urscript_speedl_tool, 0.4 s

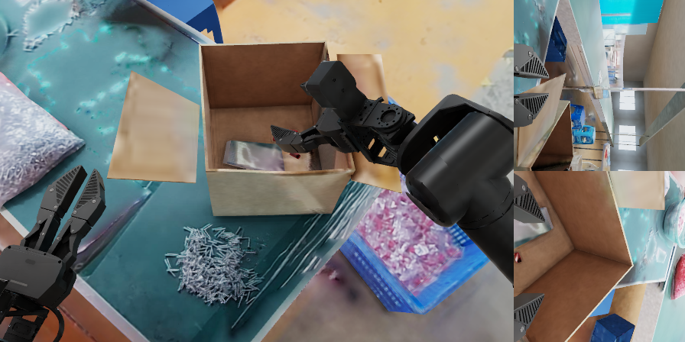R 68 661 430, -53 65 55, 57 -21 80, 86. L -232 587 262, 27 7 96, 96 -1 -27, 19. Camera 863, 1 90 43, 100 -2 0

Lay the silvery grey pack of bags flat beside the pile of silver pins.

speedl(in_tool([-0.098, -0.110, 0.214, 0.72, -1.00, -0.47]), a=5) # right
rq_move(47) # right
speedl(in_tool([-0.062, -0.125, -0.084, 0.16, -0.10, -0.03]), a=5) # left
rq_move(161) # left
